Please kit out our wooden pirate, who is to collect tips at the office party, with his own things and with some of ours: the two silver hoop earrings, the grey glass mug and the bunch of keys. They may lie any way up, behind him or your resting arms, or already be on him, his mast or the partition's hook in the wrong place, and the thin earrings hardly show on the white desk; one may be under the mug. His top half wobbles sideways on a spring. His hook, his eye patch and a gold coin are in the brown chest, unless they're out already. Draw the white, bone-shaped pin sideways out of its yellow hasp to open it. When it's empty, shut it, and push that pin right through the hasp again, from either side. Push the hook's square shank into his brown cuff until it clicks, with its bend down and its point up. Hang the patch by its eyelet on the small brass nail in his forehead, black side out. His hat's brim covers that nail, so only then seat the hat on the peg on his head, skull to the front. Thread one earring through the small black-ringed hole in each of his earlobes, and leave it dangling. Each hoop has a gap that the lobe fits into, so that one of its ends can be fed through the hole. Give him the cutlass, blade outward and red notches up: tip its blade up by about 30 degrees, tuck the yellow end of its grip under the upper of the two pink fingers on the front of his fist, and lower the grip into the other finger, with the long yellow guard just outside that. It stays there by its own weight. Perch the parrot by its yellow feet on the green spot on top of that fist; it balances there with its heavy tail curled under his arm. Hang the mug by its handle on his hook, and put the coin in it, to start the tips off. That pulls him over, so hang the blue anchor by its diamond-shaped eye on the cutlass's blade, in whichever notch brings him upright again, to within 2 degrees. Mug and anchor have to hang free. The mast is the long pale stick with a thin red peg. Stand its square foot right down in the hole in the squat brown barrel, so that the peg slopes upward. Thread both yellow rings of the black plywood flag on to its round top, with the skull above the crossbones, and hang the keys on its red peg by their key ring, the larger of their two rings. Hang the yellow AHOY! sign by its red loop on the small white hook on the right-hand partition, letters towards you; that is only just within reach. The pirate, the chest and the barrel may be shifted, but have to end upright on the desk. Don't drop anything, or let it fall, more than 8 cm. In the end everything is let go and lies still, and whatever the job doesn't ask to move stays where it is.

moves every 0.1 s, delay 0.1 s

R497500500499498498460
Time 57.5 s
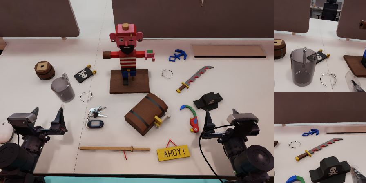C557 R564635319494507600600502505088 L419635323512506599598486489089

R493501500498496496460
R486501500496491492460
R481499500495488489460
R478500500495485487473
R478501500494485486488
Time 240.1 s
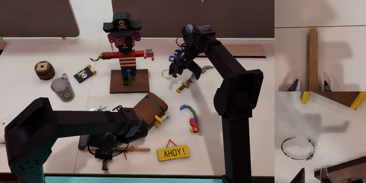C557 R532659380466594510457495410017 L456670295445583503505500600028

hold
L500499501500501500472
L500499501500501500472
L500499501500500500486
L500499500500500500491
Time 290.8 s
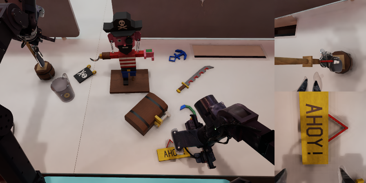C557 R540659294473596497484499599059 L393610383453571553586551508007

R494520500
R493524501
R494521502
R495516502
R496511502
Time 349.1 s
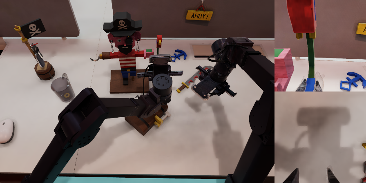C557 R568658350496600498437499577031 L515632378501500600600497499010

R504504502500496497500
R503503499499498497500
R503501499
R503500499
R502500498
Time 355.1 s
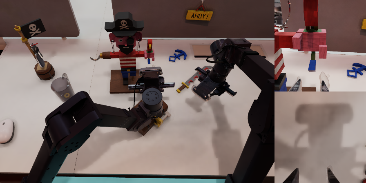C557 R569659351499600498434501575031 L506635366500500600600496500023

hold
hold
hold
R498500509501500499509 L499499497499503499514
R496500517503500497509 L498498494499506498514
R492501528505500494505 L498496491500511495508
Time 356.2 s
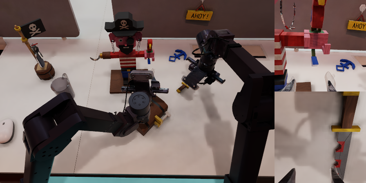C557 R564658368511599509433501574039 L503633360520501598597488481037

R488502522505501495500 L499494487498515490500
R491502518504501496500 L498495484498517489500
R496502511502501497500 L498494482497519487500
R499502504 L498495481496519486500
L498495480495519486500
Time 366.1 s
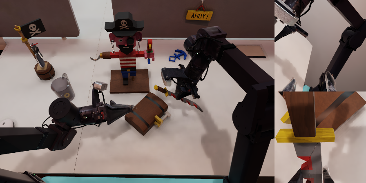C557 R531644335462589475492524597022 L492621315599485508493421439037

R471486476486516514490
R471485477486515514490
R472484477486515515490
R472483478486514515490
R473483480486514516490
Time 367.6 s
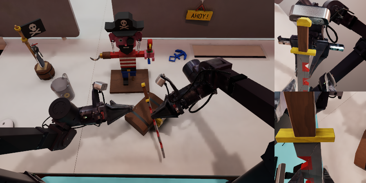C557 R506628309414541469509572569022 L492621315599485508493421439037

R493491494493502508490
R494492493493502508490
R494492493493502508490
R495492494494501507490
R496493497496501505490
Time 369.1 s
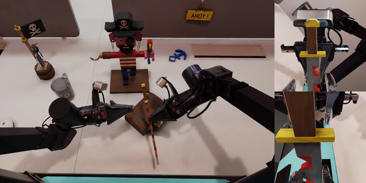C557 R504625306410529468504578562022 L492621315599485508493421439037

L507499501
L513498502500499499500
L518498503
L518498504501498498500
L516497504
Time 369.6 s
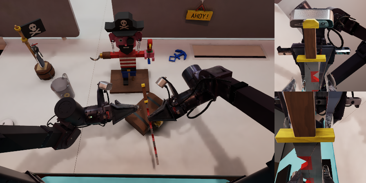C557 R504625306410529468504578562022 L497620315598484508493421439037

L511497503
L509496503
L508498503
L508499502
L508499502
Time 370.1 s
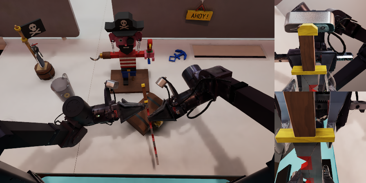C557 R504625306410529468504579562022 L502619316598483509492422438037

L509499502
L508499503
L505500502
L503500502
L502500501
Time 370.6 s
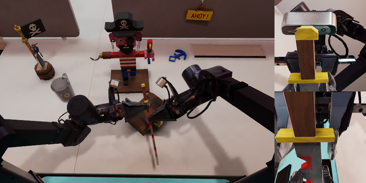C557 R504625306410529468504579562022 L505619316598483509492422438037

hold
L501500501501499500464
L501500501501499500464
L500500501500500500478
L500499500501500500480
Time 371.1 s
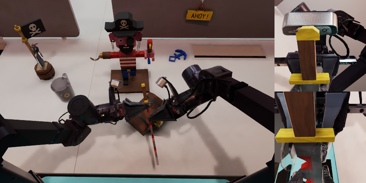C557 R504625306410529468503579562022 L505619316598483509493422438021

L501499500501500500480
L500499500500500500480
L500499500
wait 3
R500500500500500499515
R500500500500500499515
R500500500500500500513
hold
hold
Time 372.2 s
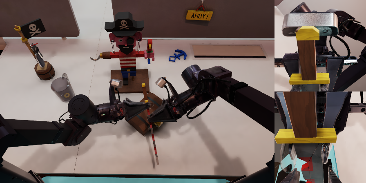C557 R503625306410529468503579561035 L505619317598484509493422438021

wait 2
R503500501
R505499502
R508498503
R509497503
R512497503
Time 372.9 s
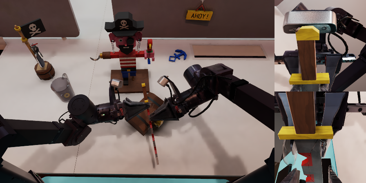C557 R505624307410529468503579562035 L505619316598484509493422438021

R514496504
R510498502
R509499500
R509499501
R510499502
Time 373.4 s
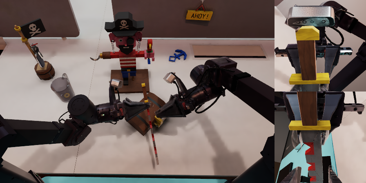C557 R510623309409528468503579562035 L505619316598483509493422438021

R509499502
R507499501
R507499500
R507499500
R507500501
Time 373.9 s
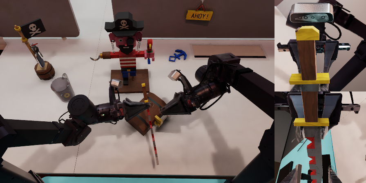C557 R514621310409528468503578562035 L505619316598483509493422438021

R504500500
R502501499
R502501498
R501501498
R501501498
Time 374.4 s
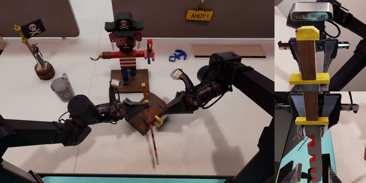C557 R514621310409528468502578562035 L505619316598483509493422438021

R501501499
R501501499
hold
hold
hold
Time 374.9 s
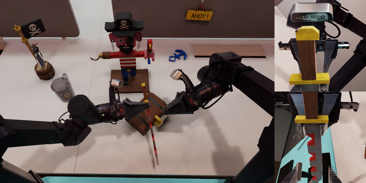C557 R515621310410529468503579562035 L505619316598483509493422438021

R506502499500502497479
R513504498501503494479
R523508497502506489487 L501500502499498499490
R530511496502508486500 L501499505497495499490
R535514498502510484500 L502498510492491498490
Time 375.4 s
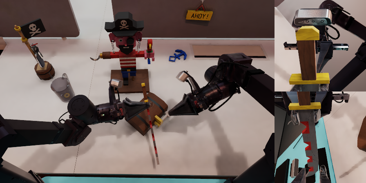C557 R523624309412540474516576563015 L505619317598483512493421439021

R535516501503511483500 L503497514489487497490
R535516505504511483500 L503497517487485496490
R534515508505511483500 L503497519486485495490
R534514513507511484500 L502497520485485494490
R533512518509511484500 L502495520485485493490
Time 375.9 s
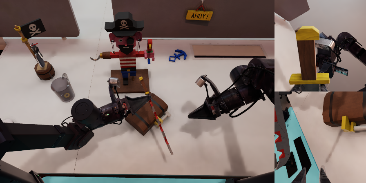C557 R538630310421561491543565562015 L506617323592480534499412452021

R531510524510510486500 L503496519486486493490
R530508528510509487500 L503497519487486493490
R522505523508507491500 L502499514490490495490
R519504526509506492500 L503499514489490494490
R520504531510506492500 L505498517488489493490
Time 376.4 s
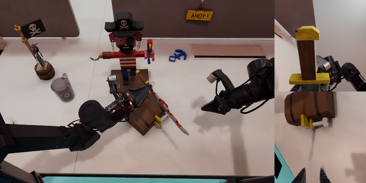C557 R551634320435575510563547562015 L507615331580479556498405469021

R514503524508504495500 L504500512491492495490
R510502519506503497500 L503500513491491494490
R508501519506503497500 L505499516489489493490
R512503530509504496500 L506499519488487491490
R513504538511505496500 L506500518489487491490
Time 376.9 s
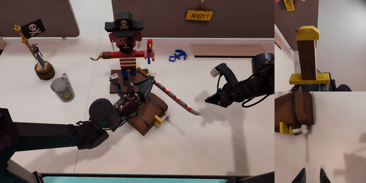C557 R556636330441578521569535563015 L509613337567480571490402482021

R511503533509504497500 L504502513492490494490
R509504534509504497500 L504501512493492494490
R508506538510504498500 L505501514493491494490
R508507543511504498500 L507502514492491494490
R505502529508503498500 L505503508494494496490
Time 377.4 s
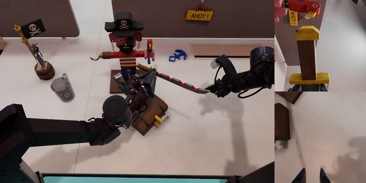C557 R561641346446577535574524563015 L511612344551483584480402493021

R503503529508503499500 L504503509495494496490
R502506535508503499500 L506503512494492495490
R502509543510503499500 L507503514493491494490
R502503529508502499500 L505504509495494496490
R501502529508503499500 L505504509495494496490
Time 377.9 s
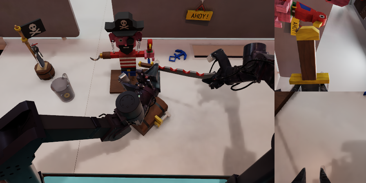C557 R562645359448574543576517562015 L513613349539486591472404497021

R499505535508503499500 L507504512495492495490
R499509543509504499500 L508504514494490494490
R499504529507503499500 L505505509495493496490
R498502529508503499500 L505504510496493496490
R497504535509504499500 L507504513495492495490
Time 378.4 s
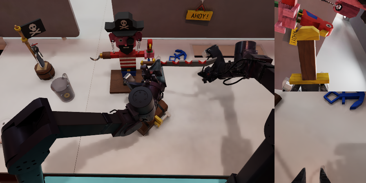C557 R562650372451571551579511560015 L515613354526489596464407499021

R496509542510504499500 L508506516494491494490
R497503529507503500500 L505505509496494496490
R496501529508503500500 L505505508497494496490
R494503535509504500500 L506504511497493495490
R492508541510505500500 L507504513496492495490
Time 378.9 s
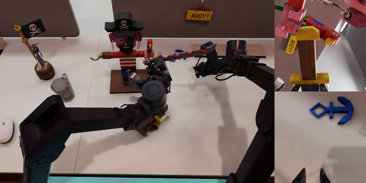C557 R559656385454567558582506558015 L518614360513493599456410499021

R494502528508503500500 L504504508497495497490
R495499526508503501500 L503504506498497498490
R495499528508504501500 L503503505498497498490
R493503527508504500500 L504503506498497498490
R492501523507503500500 L503503505499498499490
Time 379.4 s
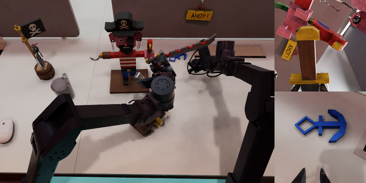C557 R556662396457563565584502554015 L519615363505495600451413498021

R495496519507502501500 L502503503
R497494516506502501500 L502502504499498499490
R498495515506502501500 L503501505499497498490
R497495514506502500500 L503502505498497498490
R496495513505502500500 L502503505
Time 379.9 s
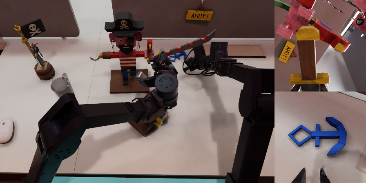C557 R554664401458560568585500553015 L520615365502496600448414497021

R497494511505501500500 L502503504
R498493509504501501500 L503503505499498499490
R499492507504501501500 L504503506499497497490
R500492506504501501500 L503502506499497497490
R500492506504501500500 L502502504
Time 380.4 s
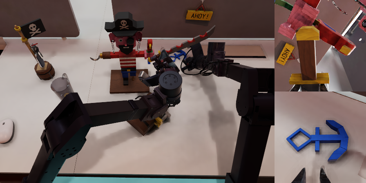C557 R553664403458559569585499553015 L521616367498497600445417496021

R500492505503501500500 L501502502
R500494503 L501502501
R500495502
R500496502
R500497501
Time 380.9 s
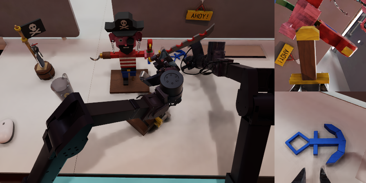C557 R553663404458557570585498552015 L521616368497497600445417496021

R500497501
R500498501
hold
hold
hold
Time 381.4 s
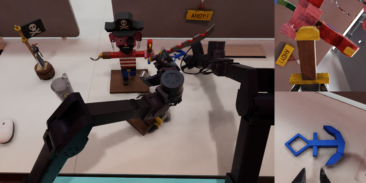C557 R553663404458557571585498552015 L522616368497497600445416496021

hold
R497504504
R494508509
R492515515
R489522516
R491520513
R494515510
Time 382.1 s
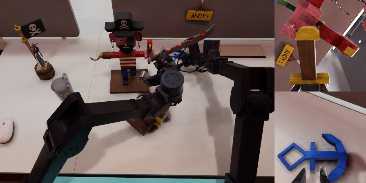C557 R550666410458556572585497552015 L522616368497497600445416496021

R496511507
R498510504
R499510501
R500508499
R500507499
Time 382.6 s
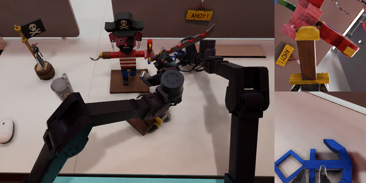C557 R548668413458556572585497552015 L522616368497497600445416496021

R499507499
R500507499
R500506499
R500503499500499501485
R500501500500499501485
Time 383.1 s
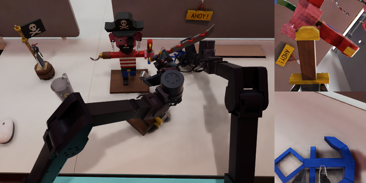C557 R548670413458557571585498552011 L522616368497497600445416496021

R500501500500500501494
R500500500500500500494
R500500500500500500494
R500495499
R500489499
R500478499
R499468499
R500465502
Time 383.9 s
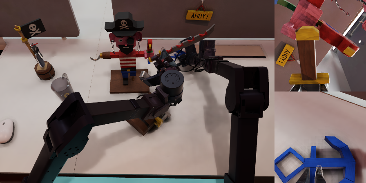C557 R548668412458559569585500552007 L522616368497497600445416496021

R500466504504499500494
R500477503504499500494
R499485502503499500494
R498486502503499500494
R498486502503499500494
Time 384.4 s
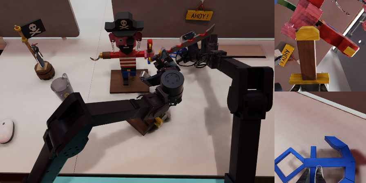C557 R548663412458559569586500552007 L522616368497497600445416496021

R498485503504499500494
R498485503504499500494
R498487503504499500494
R498491502503499500494
R499496501
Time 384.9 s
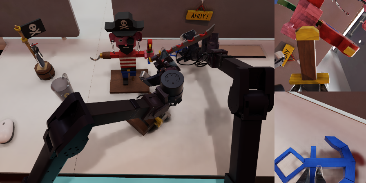C557 R548660412458557570585498552007 L522616368497497600445416496021

hold
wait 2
R501497497500501503494 L500500504
R502495494499502506494 L500499507
R506491489497504512494 L500500510
R510490485495506517494 L500500511
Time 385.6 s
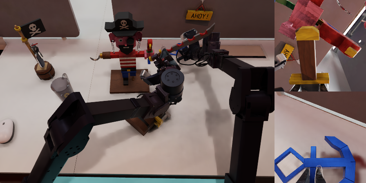C557 R548657410455554571586504551007 L522616370498497600445417496021

R513487482494507520494 L500500510499499500490
R513485482494508520494 L500500509
R513484481494508521494 L501500505
R514484481494508521494 L500501502
R515484481494508521494
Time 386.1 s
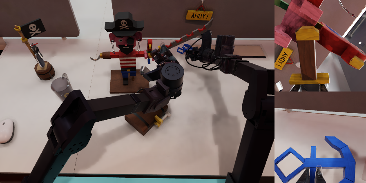C557 R553649403449546573586531540007 L522616374496498600445417496021

R516484481494508521494
R515484480494507521494
R516484480494507521494
R516484479494507522494
R516484479494507522494
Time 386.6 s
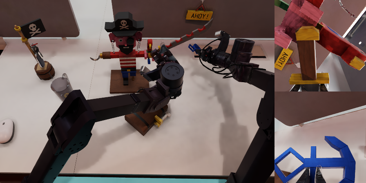C557 R561640394446535576576560527007 L522616374496498600445417496021

R516483478493506522494
R515483478493505521494
R516483477493505521494
R516484477492505522494
R517484477492504522494
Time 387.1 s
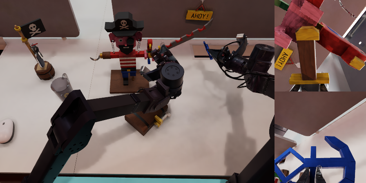C557 R569628382444522580552585514007 L522616374496498600445417496021

R516486479492504520494
R511492485494503515494
R509495488495502512494
R509497490495502510494
R510496491495502509494
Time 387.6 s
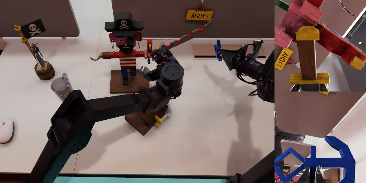C557 R575621375443514581532595506007 L522616374496498600445417496021

R509498492496502508494
R507500493496502507494
R505503496497501505494
R505502497497501505494
R506503496497502505494
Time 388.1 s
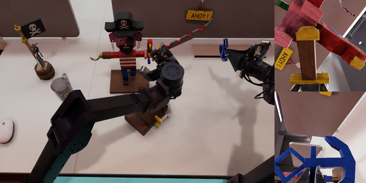C557 R577618372442511581524597504007 L522616374496498600445417496021

R507502496497502505494
R507501496497502504494
R505503498497502503494
R503505499497501502494
R502508500497501502494
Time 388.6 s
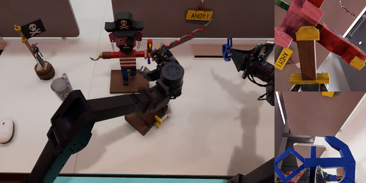C557 R579616370443509582521598503007 L522616374496498600445417497021

R502508501497501502494
R503508501497502502494
R503507501498502501494
R503507501
R503504502
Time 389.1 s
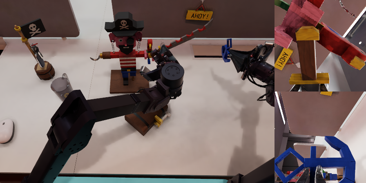C557 R578617370443510581519598502007 L522616374496498600445417497021

R502503502
R501502501
hold
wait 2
L500501501500501501490
L500502501
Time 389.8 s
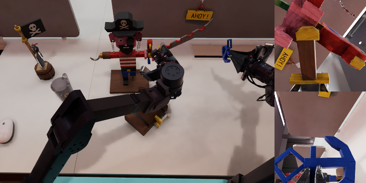C557 R579618370444510582519598501007 L522616374497498600445416497021

L500504502500501502490
L499506503500500503490
L498508503500500504490
L498511502500500505490
L496510501500500505490
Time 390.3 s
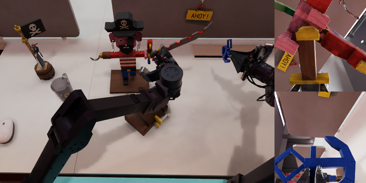C557 R579618370444510582519598501007 L521619374497499600448415497021

L494509501500500505490
L492508501500500505490
L490506501501499505490
L491502500501499505490
L492501500501500505490
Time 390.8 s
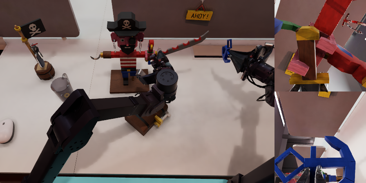C557 R579618370444510582519598501007 L519624374498499600455411498021

L494499500501500505490
L496498501500499505490
L498498501500499505490
L498498501500499505490
L498498500500499505490
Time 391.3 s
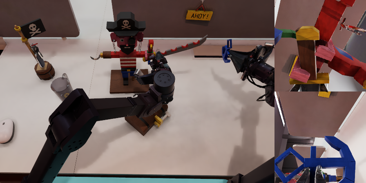C557 R579618370444510582519598501007 L517625374499498600462407498021

L498499501500499506490
L498499501500499506490
L498499501500499506490
L498500501500499506490
L498500500500499506490
